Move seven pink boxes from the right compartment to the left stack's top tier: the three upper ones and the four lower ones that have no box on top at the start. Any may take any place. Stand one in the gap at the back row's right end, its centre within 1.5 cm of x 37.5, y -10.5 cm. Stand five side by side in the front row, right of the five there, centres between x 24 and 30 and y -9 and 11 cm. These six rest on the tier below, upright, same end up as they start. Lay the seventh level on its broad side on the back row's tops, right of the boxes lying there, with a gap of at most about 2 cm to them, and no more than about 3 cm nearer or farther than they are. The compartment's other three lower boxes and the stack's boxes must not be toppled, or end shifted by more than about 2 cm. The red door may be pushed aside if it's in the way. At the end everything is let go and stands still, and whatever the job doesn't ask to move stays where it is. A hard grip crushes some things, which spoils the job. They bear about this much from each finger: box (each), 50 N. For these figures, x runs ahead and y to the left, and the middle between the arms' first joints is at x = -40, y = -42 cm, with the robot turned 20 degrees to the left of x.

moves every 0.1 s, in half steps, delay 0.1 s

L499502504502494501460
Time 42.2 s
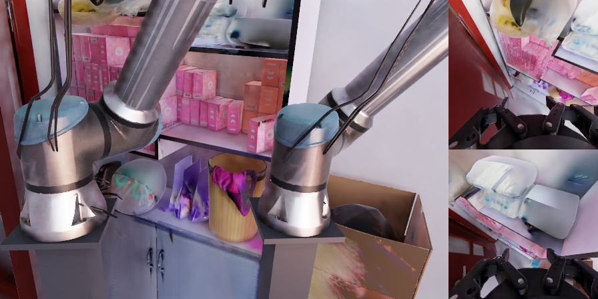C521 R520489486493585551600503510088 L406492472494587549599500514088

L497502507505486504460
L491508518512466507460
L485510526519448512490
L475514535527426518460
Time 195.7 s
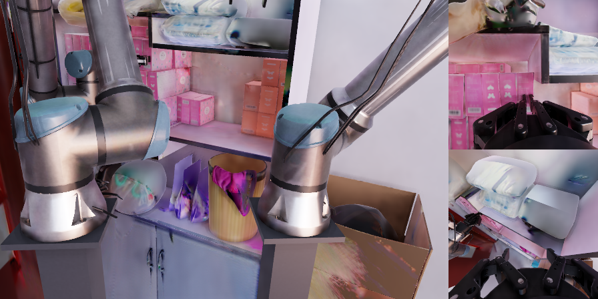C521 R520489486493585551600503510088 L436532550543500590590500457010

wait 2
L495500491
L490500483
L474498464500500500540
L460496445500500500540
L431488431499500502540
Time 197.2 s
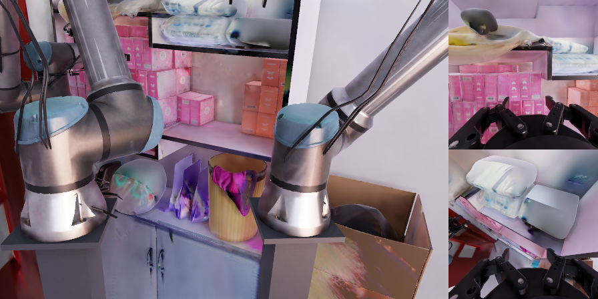C521 R520489486493585551600503510088 L415530534543505590590500457087

L494496493
L497496497
L499496497
hold
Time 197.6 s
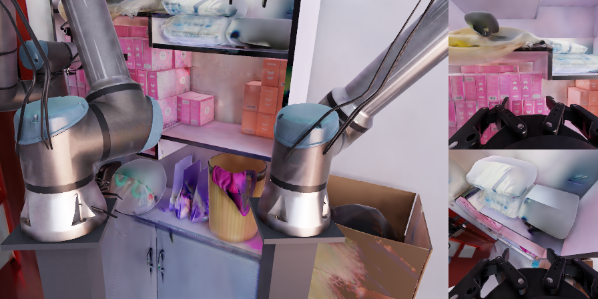C521 R520489486493585551600503510088 L414530533543505590590500457087

hold
hold
hold
hold
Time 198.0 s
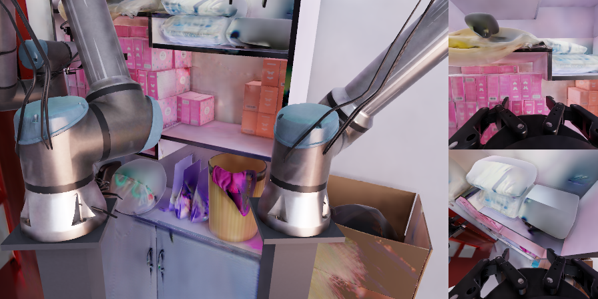C521 R520489486493585551600503510088 L414529533543505590590500457087

hold
hold
hold
hold
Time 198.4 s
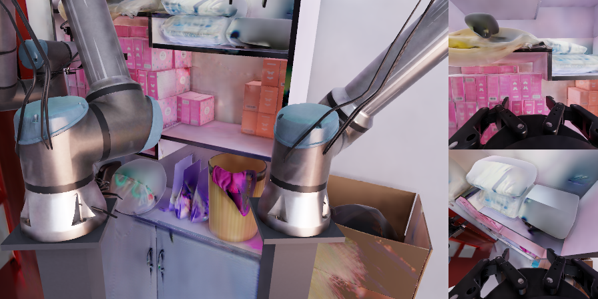C521 R520489486493585551600503510088 L414529533543505590590500457087

hold
hold
hold
hold
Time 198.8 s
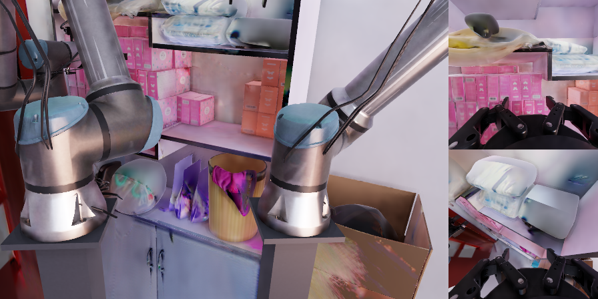C521 R520489486493585551600503510088 L414529533543505590590500457087

hold
hold
hold
hold
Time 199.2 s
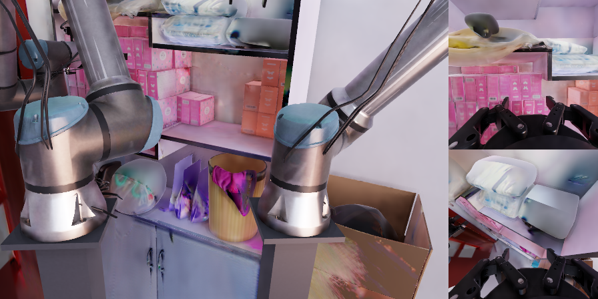C521 R520489486493585551600503510088 L414529533543505590590500457087

done
